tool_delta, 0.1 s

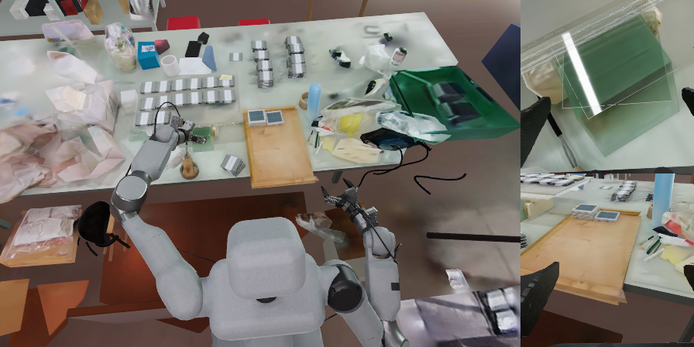R 286 1053 569, -36 25 90, 93 -1 38, 100. L -325 1166 890, 22 79 57, 93 0 -36, 100. Camera 1236, -1 86 50, 100 1 0

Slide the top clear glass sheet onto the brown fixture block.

L502501500500500500497
